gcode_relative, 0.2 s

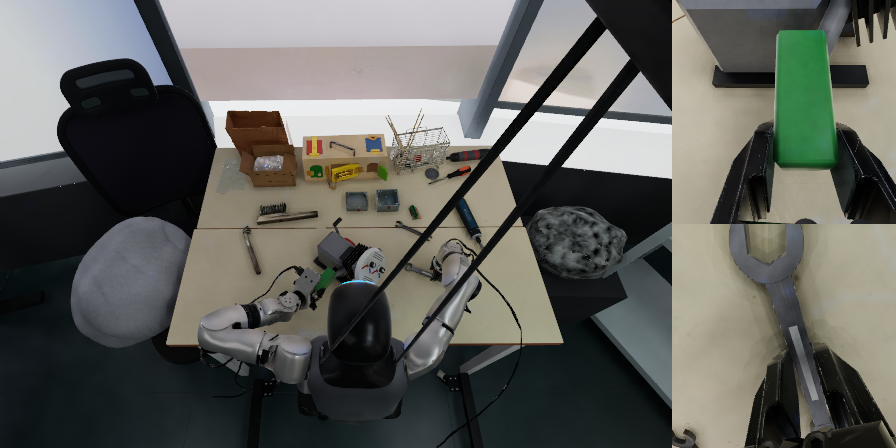R 307 -264 13, -1 0 -100, -93 36 1, 14. L 237 104 77, 61 -48 -63, -62 -79 0, 30. Camera -153 33 1061, 53 2 -85, 3 -100 -1

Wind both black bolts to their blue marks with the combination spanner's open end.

T1 G91 G1 X-2.2 Y9.0 Z26.6 A2.8 B-0.6 C-1.8 S0.0
T2 G91 G1 X0.0 Y0.0 Z0.0 A0.0 B0.0 C0.0 S0.0
